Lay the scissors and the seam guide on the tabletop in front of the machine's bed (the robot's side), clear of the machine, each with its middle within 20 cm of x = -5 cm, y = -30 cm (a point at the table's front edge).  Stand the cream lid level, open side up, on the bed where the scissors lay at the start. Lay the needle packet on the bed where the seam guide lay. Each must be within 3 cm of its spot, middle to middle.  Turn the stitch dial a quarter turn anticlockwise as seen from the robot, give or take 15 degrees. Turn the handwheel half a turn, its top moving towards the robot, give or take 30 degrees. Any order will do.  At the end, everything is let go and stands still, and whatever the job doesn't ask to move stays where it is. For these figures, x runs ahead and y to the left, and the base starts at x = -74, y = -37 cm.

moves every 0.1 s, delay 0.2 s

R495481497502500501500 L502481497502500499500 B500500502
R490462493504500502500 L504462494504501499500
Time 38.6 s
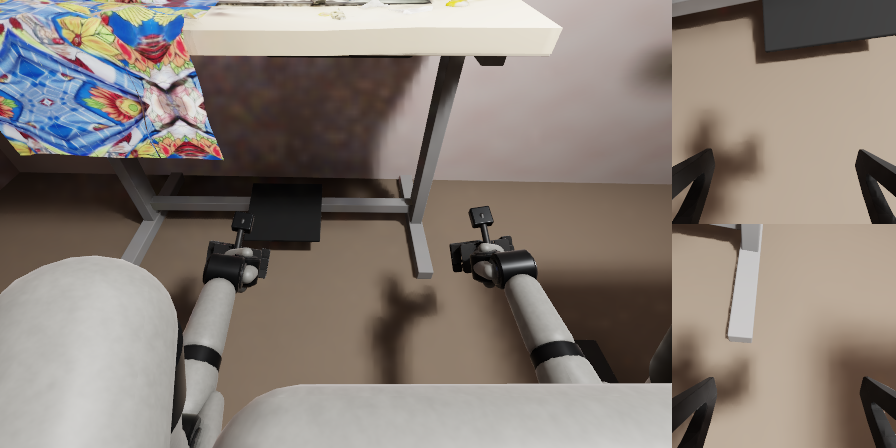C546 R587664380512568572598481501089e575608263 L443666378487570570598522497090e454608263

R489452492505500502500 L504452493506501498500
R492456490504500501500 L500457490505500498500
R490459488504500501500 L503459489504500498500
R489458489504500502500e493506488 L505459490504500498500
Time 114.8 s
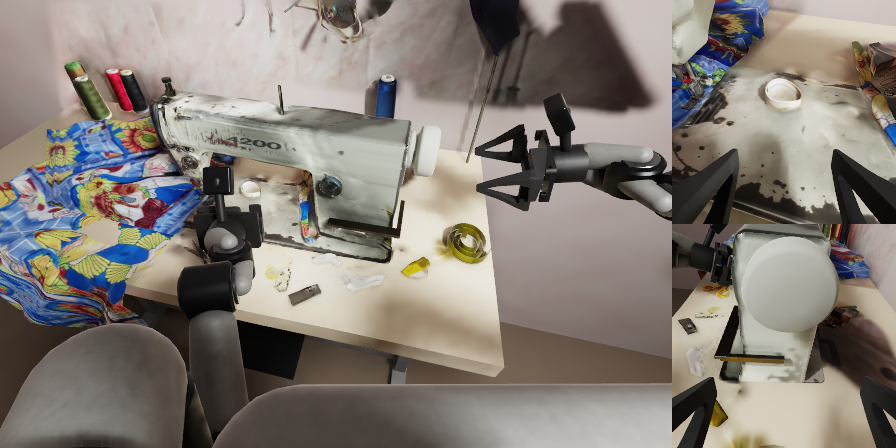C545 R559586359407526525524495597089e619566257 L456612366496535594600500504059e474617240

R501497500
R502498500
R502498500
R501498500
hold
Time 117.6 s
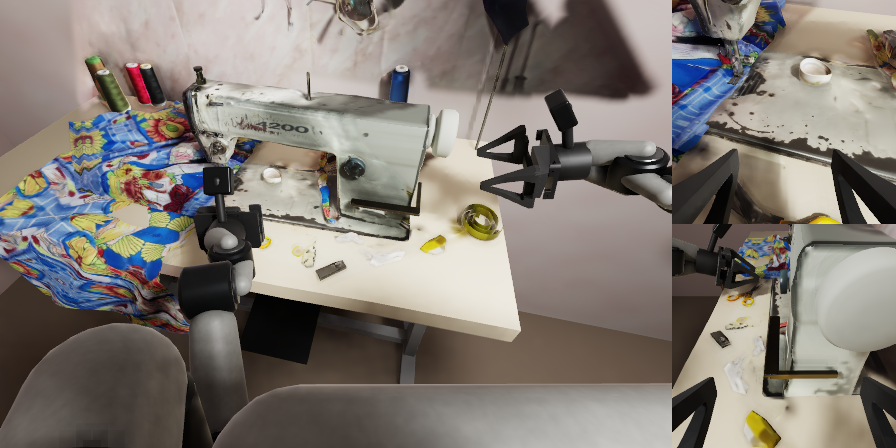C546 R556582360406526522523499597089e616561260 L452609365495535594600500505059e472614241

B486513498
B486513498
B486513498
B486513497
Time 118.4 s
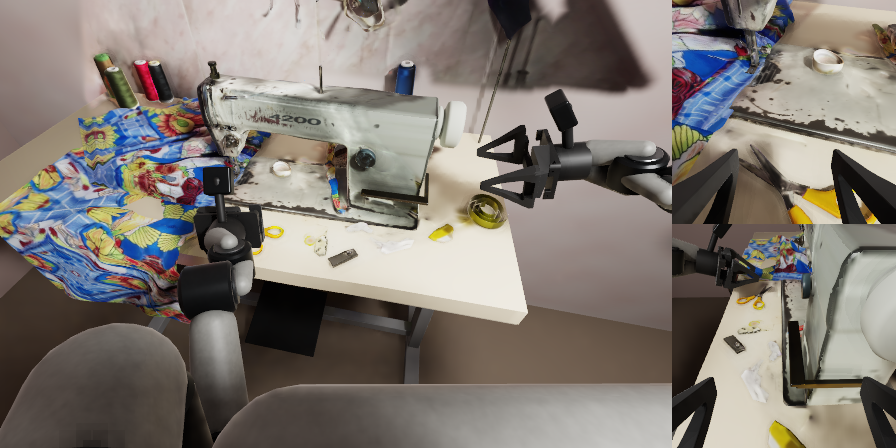C546 R558582359406526524524499597089e617561257 L454609366497535594600500504059e472613241

B486513497
B486513497
B486513497
B486513497
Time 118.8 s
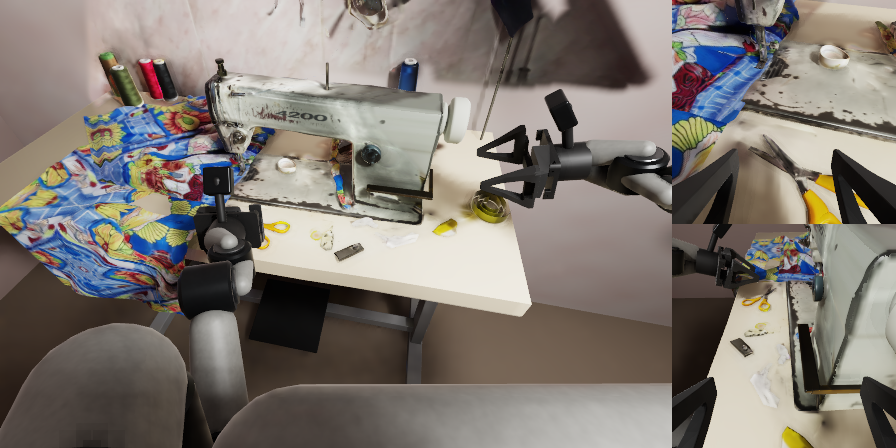C546 R563580359406526522523499597089e623559258 L458607365495535594600500505059e478611240

B485514498
B486514498
B486514498
B486514498
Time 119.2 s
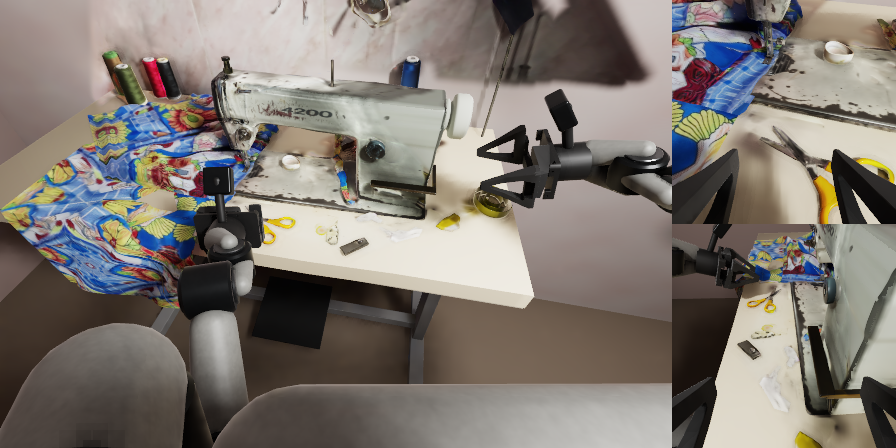C546 R555580360406526522522499598089e616559260 L451607365495535594600500506059e471611240

B486513497
B486513497
B486513497
B486513498
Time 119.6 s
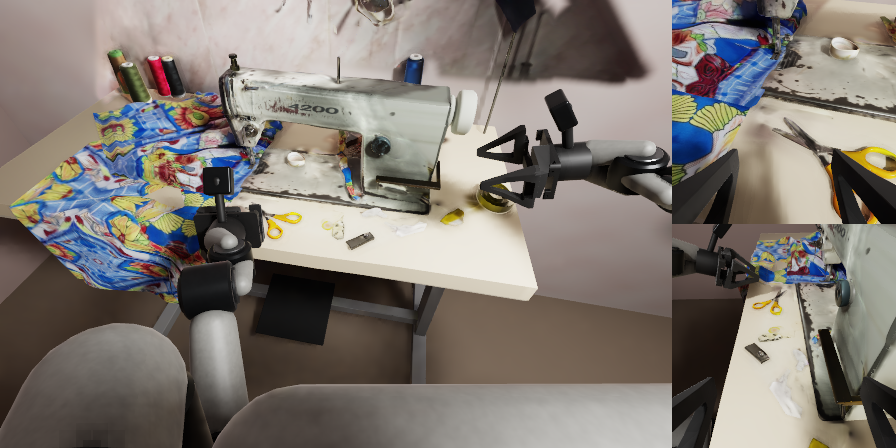C547 R558583359406526521522499598089e619562259 L454610364495535594600500506059e475614239

B486513498
B485513498
B489510498
B493507499
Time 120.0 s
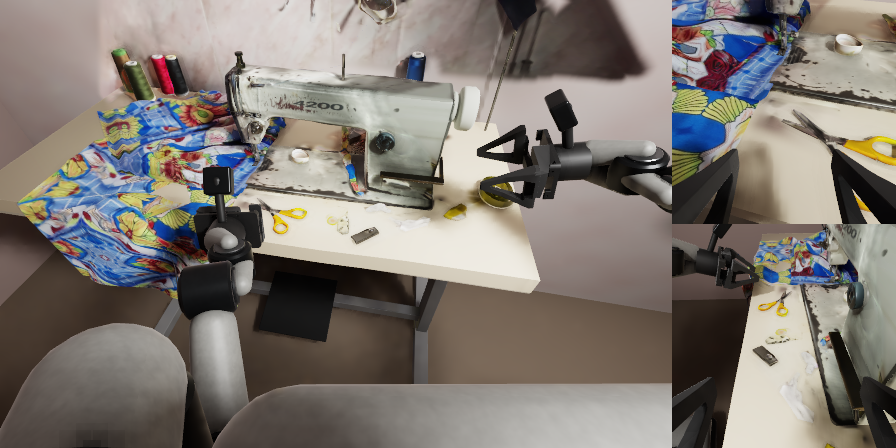C546 R558582361406526522522499597089e619560261 L454609366495535594600500505059e474613242

B496504499
hold
hold
hold
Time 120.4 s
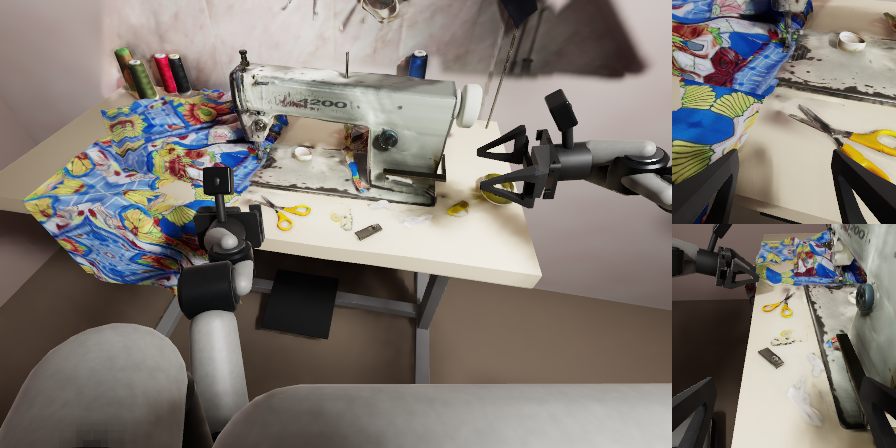C547 R556580360406526521521499598089e617559260 L451607364494535594600500506059e473611239

hold
R503506503499505498492
R505513507498510497492
R506521511497515496494
R507524512496517495500
R508524512496518495500
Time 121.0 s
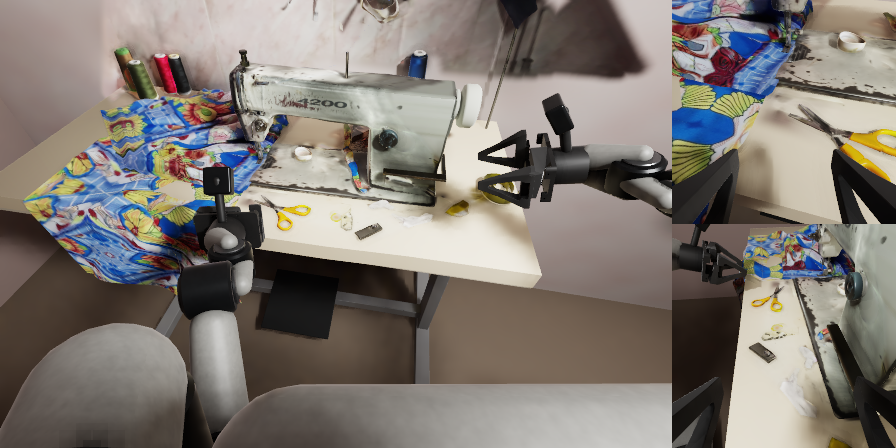C547 R557584362409528529530500595081e618559259 L451607364494535594600500507059e473611239

R509524512497518495500
R508524512497518495500
R508525512497518495500
R507525512497517495500
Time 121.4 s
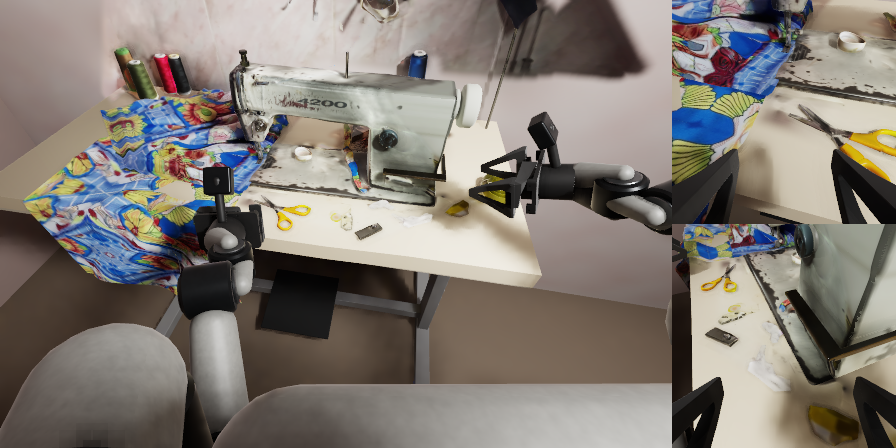C547 R560593368421536549553502585081e618560257 L451607364494535594600500506059e473611239

R507524511497517495500
R504512508499511497500
R503506508500508497500
R505508509499509496500
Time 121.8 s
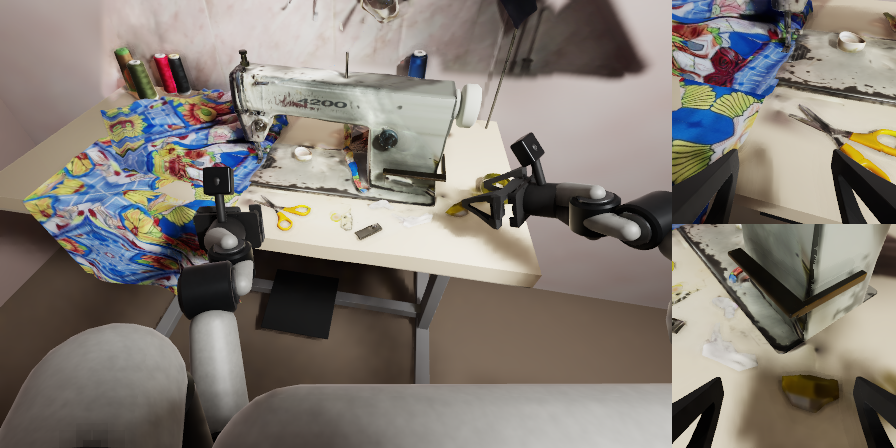C547 R563605371437544564572504569081e616565257 L451607364494535594600500507059e473611239

R504509508499510497500
R504507507500508497500
R503502505501504498500
R504501505501504498500
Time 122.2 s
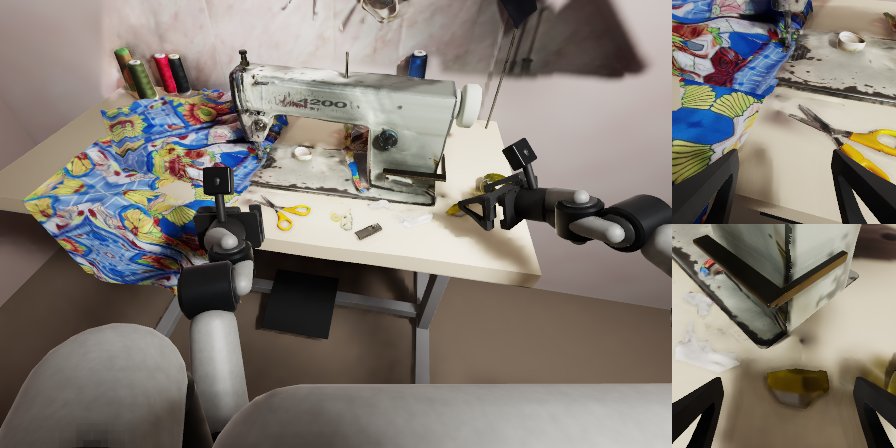C547 R565608374445547569579502561081e614568258 L451607364494535594600500507059e473611239

R505502506500505497500
R505505506499506497500
R506505506500506498500
R506505506500506498500
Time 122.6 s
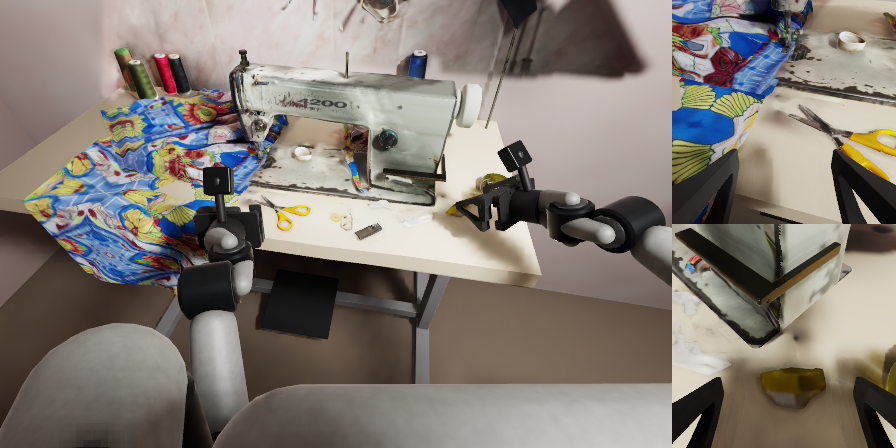C547 R565610375450549571582501557081e613570258 L451607364494535594600500507059e473611239

R505504504500505498500
R504500503501503498500
R504498503
R503498502
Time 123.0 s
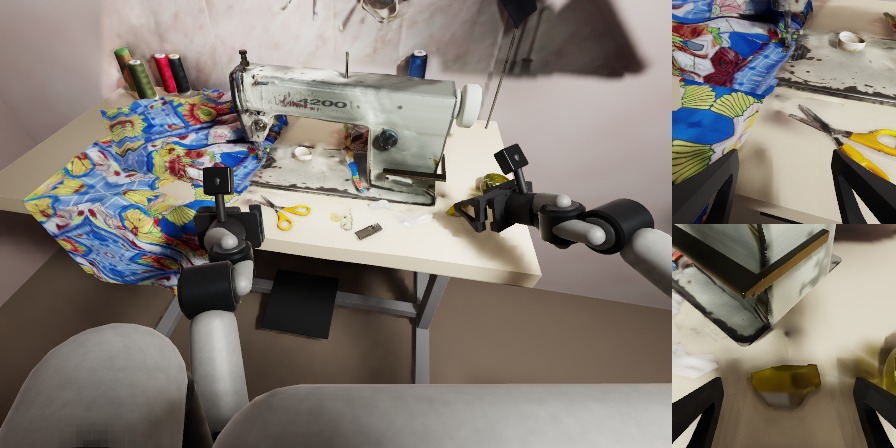C547 R565612376454550574585501552081e612572259 L451607364494535594600500507059e473611239

R503498502
R503498502
R502498501
R501498501
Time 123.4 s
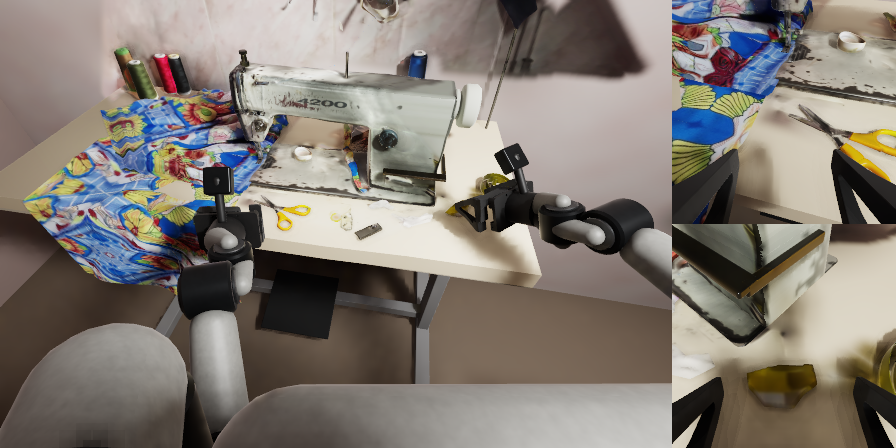C547 R566612376455550574586500552081e612572259 L451607364494535594600500507059e473611239

hold
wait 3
R494505505500499500500
R488511511500498500500
R487514511
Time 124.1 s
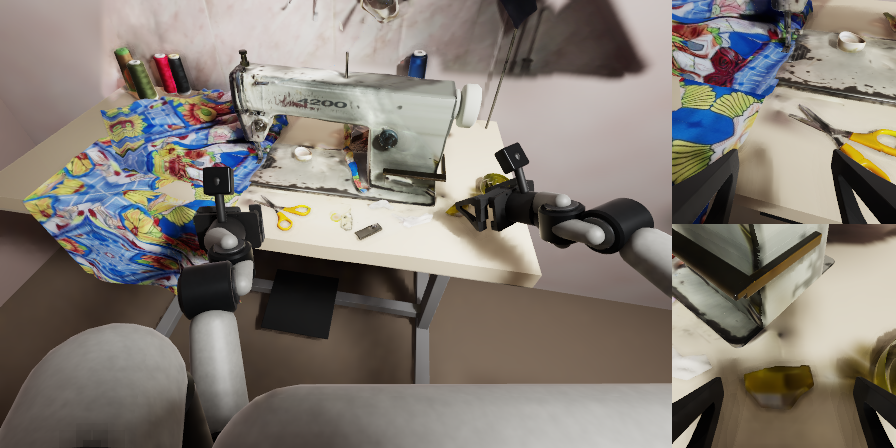C547 R566612377456550575586498551081e611572260 L451607364494535594600500506059e473611239

R489512510
R494508506
R496505502
R497502500
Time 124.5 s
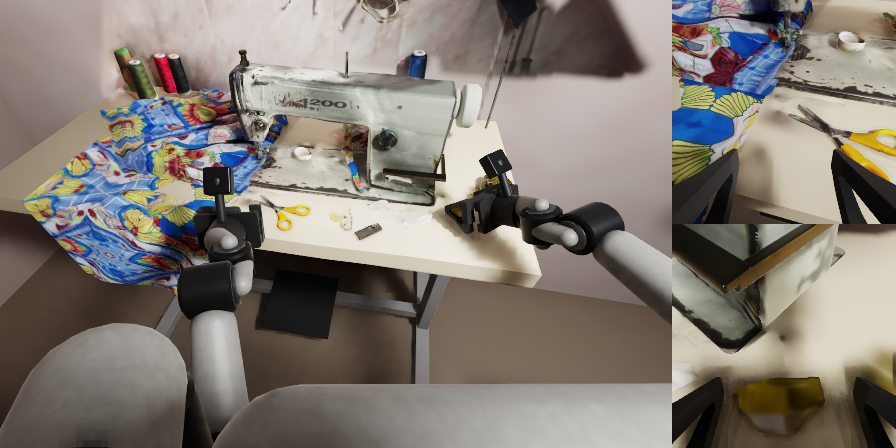C547 R563618381456551574586498552081e607576263 L451607364494535594600500507059e473611239

R498504499
R497504499
R498505499
R497505499
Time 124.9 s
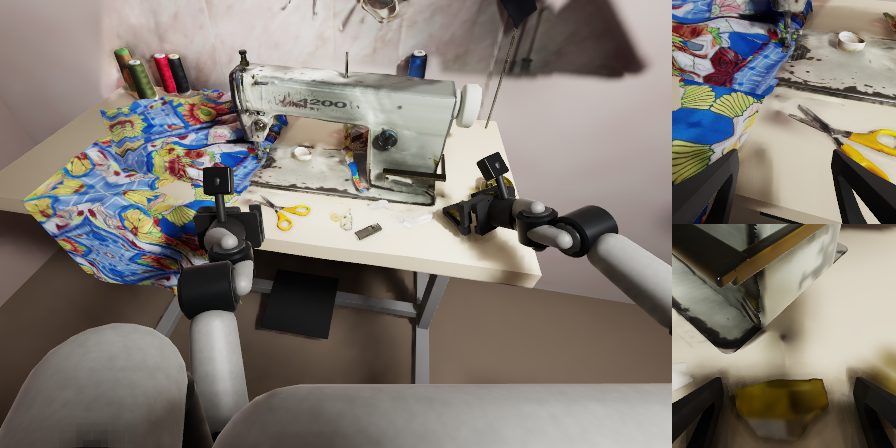C547 R563620381456550574586498552081e606577264 L451607364494535594600500507059e473611239

R498506498
R498505497498498501495
R498505497498498501495
R499504497499499501492
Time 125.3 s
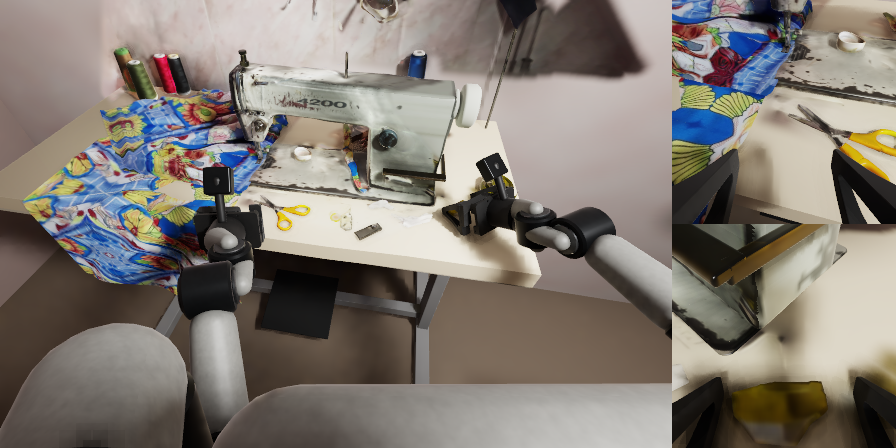C547 R562620382456549575585498552079e606578264 L451607364494535594600500507059e473611239

R500504497499500501492
R500504497499500500492
R500504498499500500492
R500503498499500500492
